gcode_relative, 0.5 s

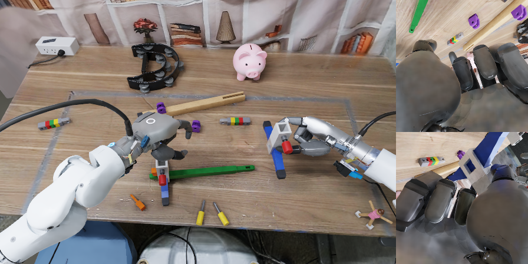R 477 -203 167, -12 86 -50, -99 -14 0, 30, tips -38 -145 234, -37 -186 234, -9 -140 134, 11 -142 126, 27 -153 114. L 458 41 173, 12 -40 -91, 98 -11 18, 31, tips -40 149 228, -40 187 228, -13 148 138, 9 151 137, 24 157 119. Camera 111 -3 786, 53 2 -85, 3 -100 0

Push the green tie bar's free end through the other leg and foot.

T1 G91 G1 X0.0 Y0.0 Z0.0 A0.0 B0.0 C0.0 S0.0
T2 G91 G1 X2.1 Y-42.2 Z-40.1 A4.0 B3.4 C5.9 S33.0
